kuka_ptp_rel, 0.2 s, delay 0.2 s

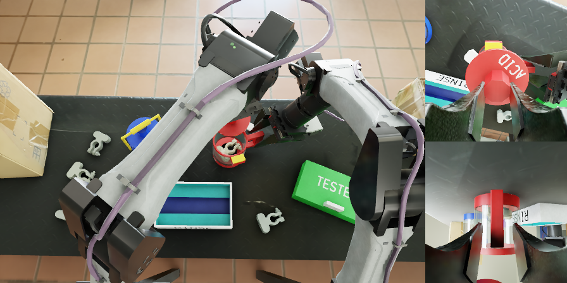R joints 6 128 98 -67 -29 76, 377 -79 59, -15 48 -86, -95 -30 0, 39. L joints -36 119 122 -75 -20 -52, 377 -5 186, 43 11 -90, 32 -95 3, 30. Camera 102 30 702, 38 1 -93, 1 -100 0

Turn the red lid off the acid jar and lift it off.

R: PTP_REL {A1 -0.11, A2 -0.14, A3 0.33, A4 -0.62, A5 0.13, A6 -0.34}
R: GRIP(39.9)
L: PTP_REL {A1 4.09, A2 0.43, A3 -7.26, A4 9.54, A5 0.70, A6 2.83}
L: GRIP(0.0)
